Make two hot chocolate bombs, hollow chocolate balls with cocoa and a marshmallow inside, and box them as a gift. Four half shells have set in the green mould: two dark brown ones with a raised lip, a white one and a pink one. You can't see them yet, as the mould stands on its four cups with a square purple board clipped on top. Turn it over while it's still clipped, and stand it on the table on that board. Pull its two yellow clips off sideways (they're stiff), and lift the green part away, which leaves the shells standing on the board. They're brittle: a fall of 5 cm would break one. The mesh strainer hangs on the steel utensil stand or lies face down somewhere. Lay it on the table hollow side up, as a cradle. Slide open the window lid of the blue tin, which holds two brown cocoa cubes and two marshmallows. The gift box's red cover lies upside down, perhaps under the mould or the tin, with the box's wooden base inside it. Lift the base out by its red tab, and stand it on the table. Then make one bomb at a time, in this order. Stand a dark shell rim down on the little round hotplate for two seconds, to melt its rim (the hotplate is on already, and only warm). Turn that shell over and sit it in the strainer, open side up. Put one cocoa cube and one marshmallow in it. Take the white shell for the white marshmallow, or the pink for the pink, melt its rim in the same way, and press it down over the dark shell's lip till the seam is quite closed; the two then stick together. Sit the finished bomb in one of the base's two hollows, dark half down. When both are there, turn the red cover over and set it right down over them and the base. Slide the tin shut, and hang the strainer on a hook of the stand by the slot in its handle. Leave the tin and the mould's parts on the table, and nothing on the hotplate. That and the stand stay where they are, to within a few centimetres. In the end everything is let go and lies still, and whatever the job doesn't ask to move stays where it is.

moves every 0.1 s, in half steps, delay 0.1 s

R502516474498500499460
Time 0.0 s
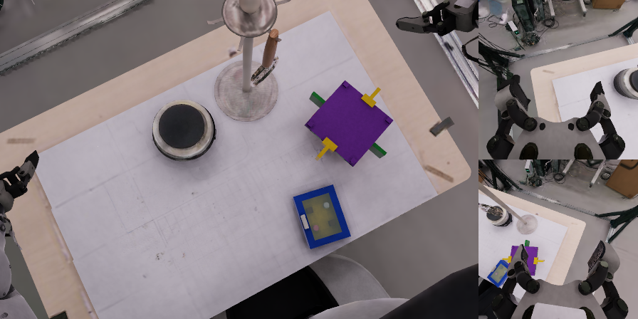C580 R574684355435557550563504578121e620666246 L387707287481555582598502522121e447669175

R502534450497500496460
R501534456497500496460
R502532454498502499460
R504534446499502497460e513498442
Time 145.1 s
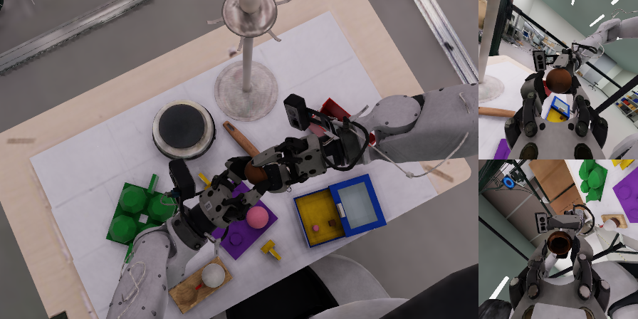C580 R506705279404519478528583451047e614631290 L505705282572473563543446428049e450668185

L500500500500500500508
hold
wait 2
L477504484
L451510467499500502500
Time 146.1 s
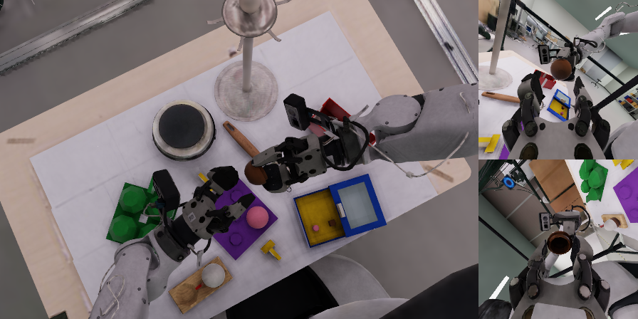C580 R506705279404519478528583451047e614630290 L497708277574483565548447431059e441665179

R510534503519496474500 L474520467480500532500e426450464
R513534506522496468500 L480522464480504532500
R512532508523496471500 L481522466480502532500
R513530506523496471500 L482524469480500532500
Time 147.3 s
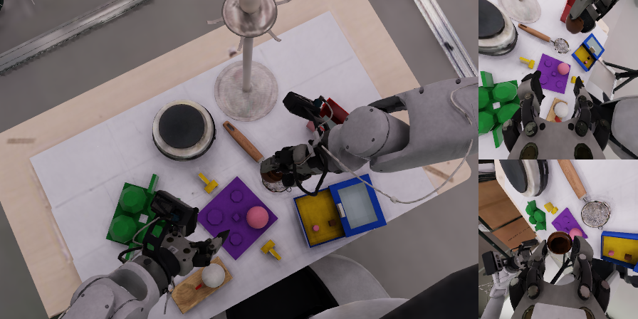C580 R516727283439580496579560491047e609623294 L483723258555562556583470453059e418645163

R506532496521494470500 L485526471482500531500
R504534500521494470500 L486526469481502531500
R506536496521492470500 L488526470480502532500
R505538498521494470500e448536501 L488524474482500531500e513518515
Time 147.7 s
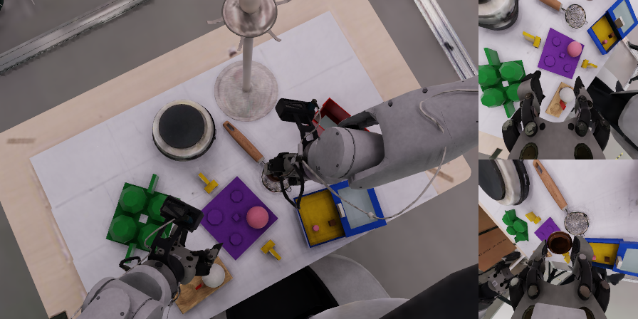C580 R519734285460591508591540502047e599625297 L478729252536582545589484457059e418645165

R504538495521494470500e444542497 L489526472481500531500e514522516
R501538494521496470500 L487526471481500531500
R499538493521494470500 L488524474481502531500
R495542493518494473500 L496514485489502517500
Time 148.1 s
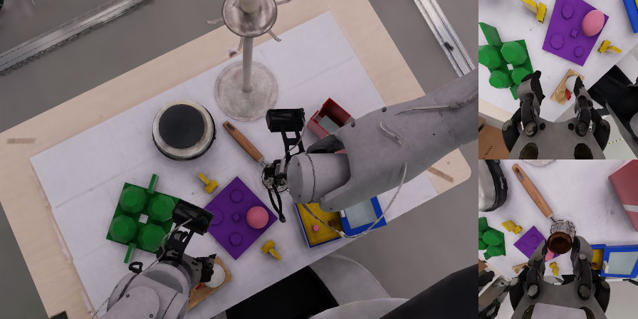C580 R521741286481595524598517510047e588632296 L475734246515594532591500459059e420648168

R495546493516496477500 L501504498
R492544494509496487500e433516487
R494542490e448504492
R497528501
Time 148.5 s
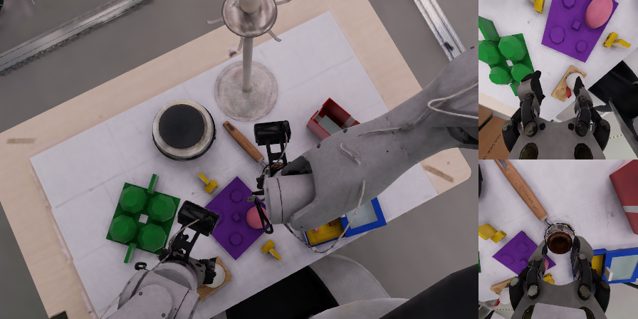C580 R521750285493595531599503513047e576638294 L475735245511595529591503458059e421650171

R499518502
R499510497500500500514
R500506496500500500508e489496499
R500504496e488496501
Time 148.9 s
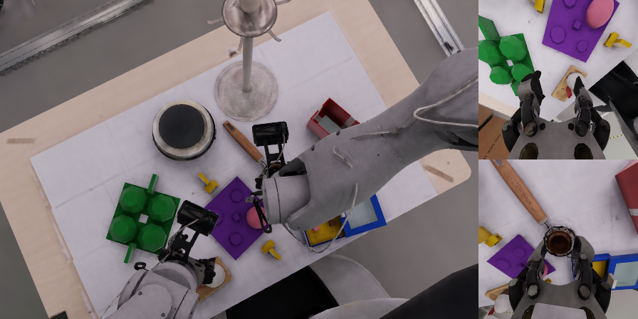C580 R521752286493595532599502514051e572639293 L475735245511595530591503458059e421650171

hold
hold
hold
R499490497
R501480494
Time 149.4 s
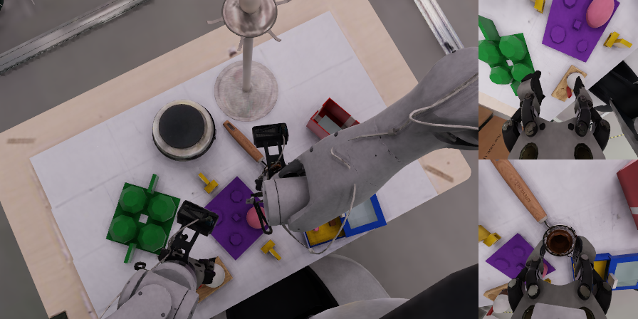C580 R521753285494595532599502514055e571638293 L475735245511595529591503458059e421650171

R502476492
R500478496e491476509
R500480496e487474509
R498482499
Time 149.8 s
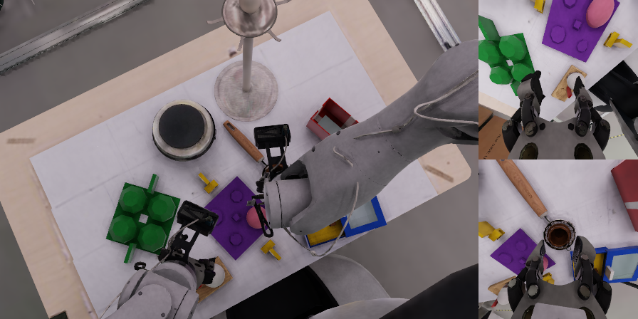C580 R521749283494595531599502513055e571635295 L475735245511595529591503458059e421650171

R498484495
R501484494
R502486496e488480505
R500490500e487482505
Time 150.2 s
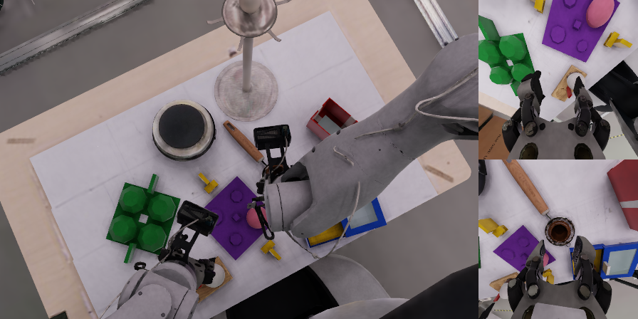C580 R521746282494595532599502513055e570632295 L475735245511595529591503458059e421650171

R499496502
hold
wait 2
R510500489500516500495
R521498479500532500495
